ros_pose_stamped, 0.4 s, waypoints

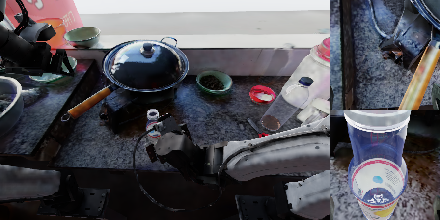R 192 38 124, 77 47 -44, 54 -84 5, 98. L 271 347 321, 47 -3 -88, -3 -100 2, 98. Camera -79 0 566, 65 5 -75, 5 -100 -3
right_pose: {position: {x: 0.1923, y: 0.0384, z: 0.1238}, orientation: {x: -0.810, y: -0.254, z: -0.514, w: 0.128}}
right_gripper: {position: 0.0982}
left_pose: {position: {x: 0.2707, y: 0.3474, z: 0.3208}, orientation: {x: 0.970, y: -0.014, z: 0.241, w: 0.011}}
left_gripper: {position: 0.0982}

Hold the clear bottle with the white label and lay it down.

right_pose: {position: {x: 0.2171, y: 0.0691, z: 0.1271}, orientation: {x: -0.801, y: -0.258, z: -0.516, w: 0.159}}
